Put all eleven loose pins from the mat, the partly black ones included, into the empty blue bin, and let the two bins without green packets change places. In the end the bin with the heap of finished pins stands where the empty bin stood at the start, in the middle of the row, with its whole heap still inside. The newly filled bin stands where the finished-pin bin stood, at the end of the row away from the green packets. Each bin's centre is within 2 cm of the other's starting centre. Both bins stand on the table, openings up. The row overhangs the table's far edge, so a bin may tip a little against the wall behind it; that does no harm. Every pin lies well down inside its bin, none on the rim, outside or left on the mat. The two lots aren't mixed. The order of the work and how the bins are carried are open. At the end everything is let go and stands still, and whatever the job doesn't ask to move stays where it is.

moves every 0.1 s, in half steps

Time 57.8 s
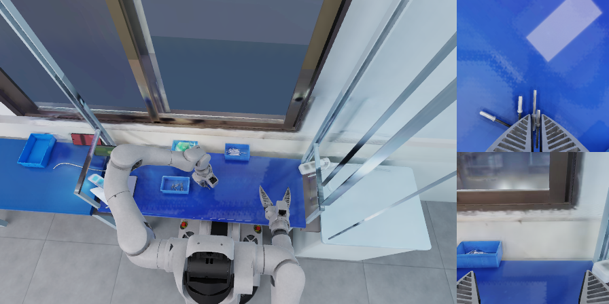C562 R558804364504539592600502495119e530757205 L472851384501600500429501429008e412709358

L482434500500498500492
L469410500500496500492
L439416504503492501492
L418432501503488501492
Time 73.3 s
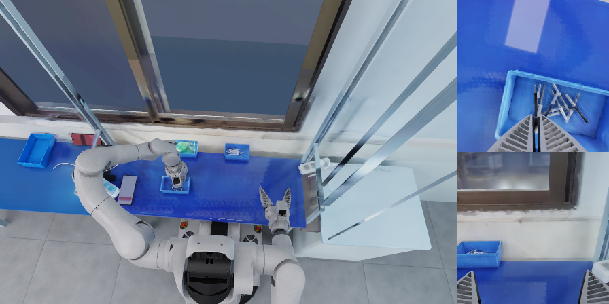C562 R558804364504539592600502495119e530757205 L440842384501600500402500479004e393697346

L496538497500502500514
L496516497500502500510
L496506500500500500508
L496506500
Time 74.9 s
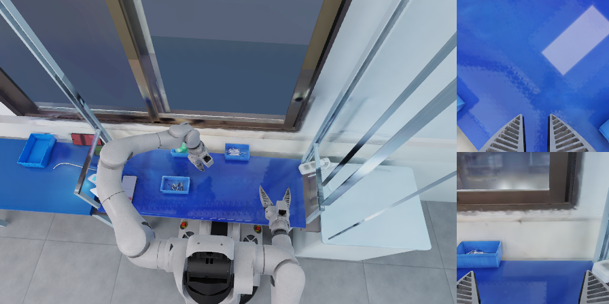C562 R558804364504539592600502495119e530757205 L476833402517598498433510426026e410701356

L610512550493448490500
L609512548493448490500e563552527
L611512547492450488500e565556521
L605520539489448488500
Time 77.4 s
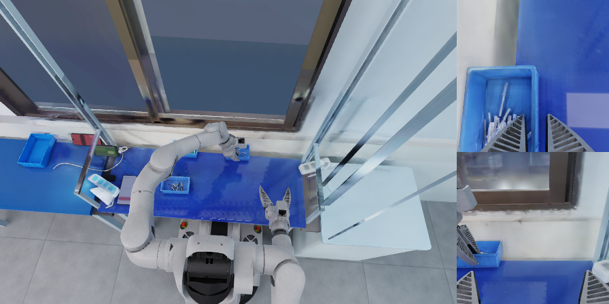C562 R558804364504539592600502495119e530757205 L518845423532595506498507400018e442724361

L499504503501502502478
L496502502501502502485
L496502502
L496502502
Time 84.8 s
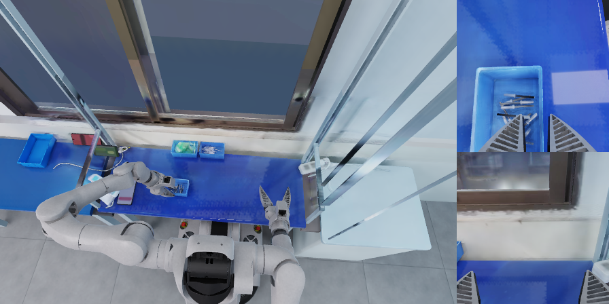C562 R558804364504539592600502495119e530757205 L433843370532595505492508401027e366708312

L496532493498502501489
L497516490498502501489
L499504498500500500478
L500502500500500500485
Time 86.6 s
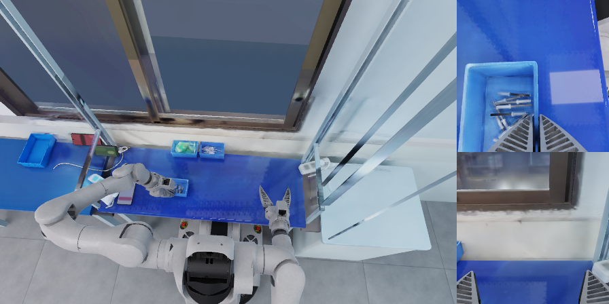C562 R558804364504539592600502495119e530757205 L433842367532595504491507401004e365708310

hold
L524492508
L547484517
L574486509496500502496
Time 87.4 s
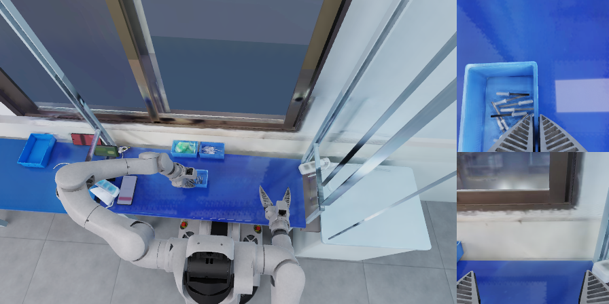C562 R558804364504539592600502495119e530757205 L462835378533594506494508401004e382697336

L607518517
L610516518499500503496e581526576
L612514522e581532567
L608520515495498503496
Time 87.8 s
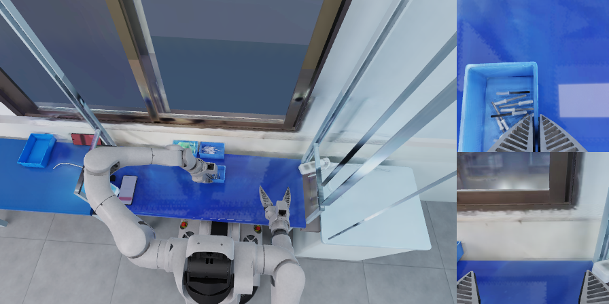C562 R558804364504539592600502495119e530757205 L485835385532594507495509400004e399700351

L611516520
L616510524
L616510524498500501496e595538537
L609510534500498500496e590542528
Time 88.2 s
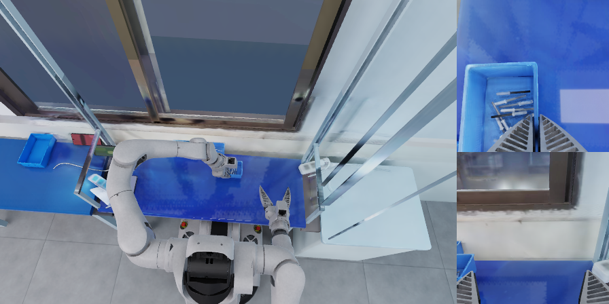C562 R558804364504539592600502495119e530757205 L508836392532595507496508400004e418705359

L595518537
L561518559
L533514575
L514516585
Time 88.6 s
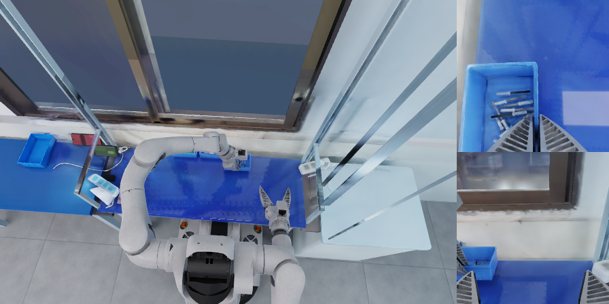C562 R558804364504539592600502495119e530757205 L518839406531595506497508400004e433711362

L509516585
L506516578
L506518569e550544497
L505522545e537542497
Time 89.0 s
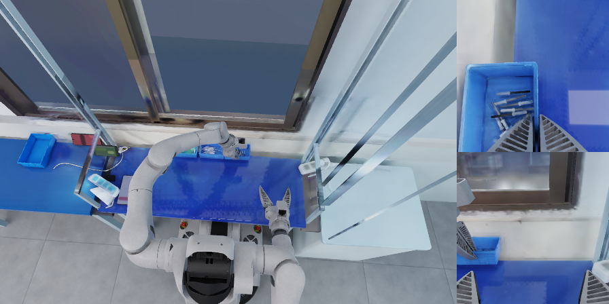C562 R558804364504539592600502495119e530757205 L518842422531595507497508400004e443716361

L504530516
L504520503
L502510499
L502504499499500498516
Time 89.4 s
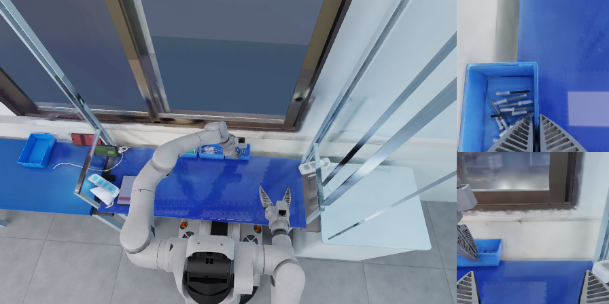C562 R558804364504539592600502495119e530757205 L518845423532595506497508400005e446720361

L502502499499500498516
L502502499500500500513
hold
hold
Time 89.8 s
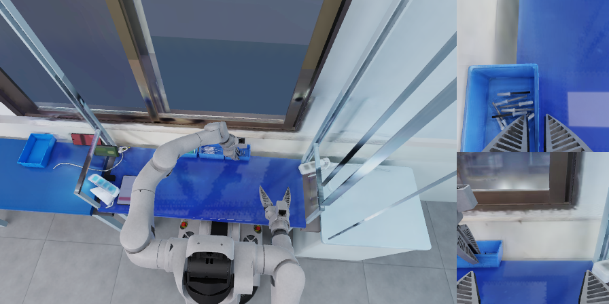C562 R558804364504539592600502495119e530757205 L518845423532595506497508400018e445720361

hold
hold
L500470500
L500442500
L482410496500500504522
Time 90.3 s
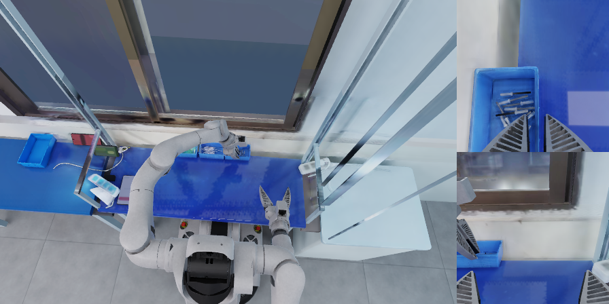C562 R558804364504539592600502495119e530757205 L517839422531595506496508400023e443715361

L462396488500498509522
L433408478503498514512
L409426470505498520500e430432491
L399436468505496522500e435440486
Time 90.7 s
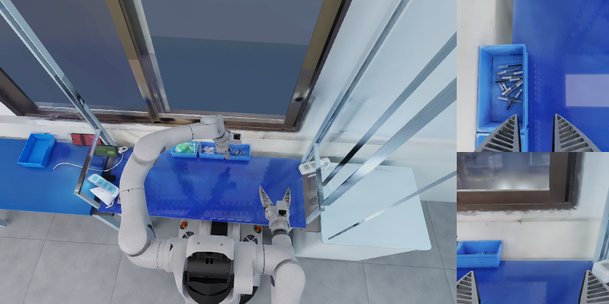C562 R558804364504539592600502495119e530757205 L503823417519598508497508400038e433701360

L400438470505496522500
L423450476505498518500
L444462482504500512500
L471480488
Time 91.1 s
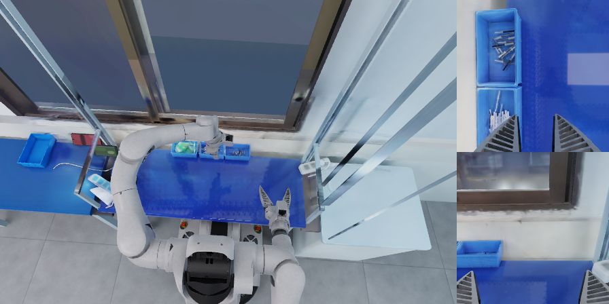C562 R558804364504539592600502495119e530757205 L489815412509599511496511401038e426693357

L489492496
L498500496
L498500496
L498500496
L498500496
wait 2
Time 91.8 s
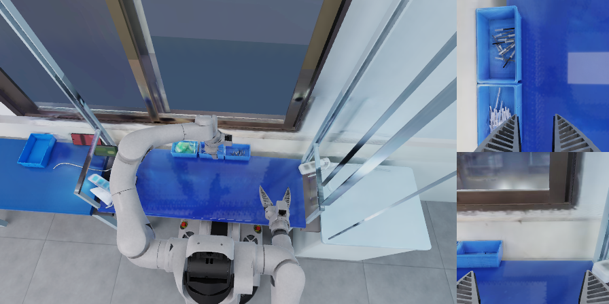C562 R558804364504539592600502495119e530757205 L488814412508599511496511401038e425692357

hold
hold
hold
hold
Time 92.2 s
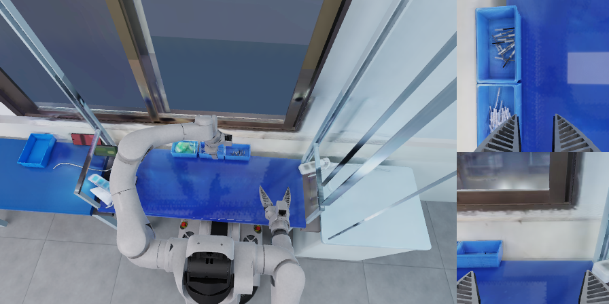C562 R558804364504539592600502495119e530757205 L488814412508599511496511401038e425692357

hold
hold
hold
hold
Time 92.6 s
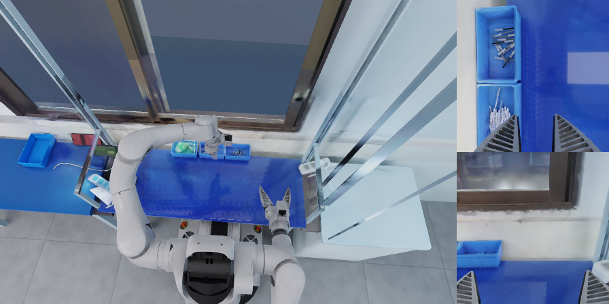C562 R558804364504539592600502495119e530757205 L488814412508599511496511401038e425692357

hold
hold
hold
hold
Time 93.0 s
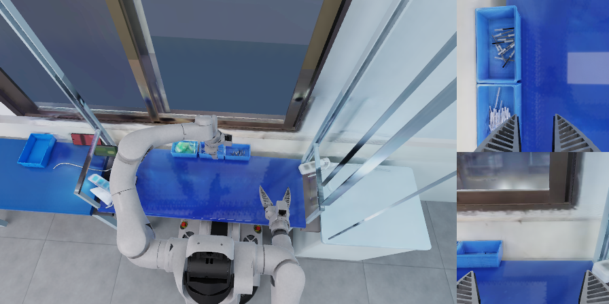C562 R558804364504539592600502495119e530757205 L488814412508599511496511401038e425692357

done
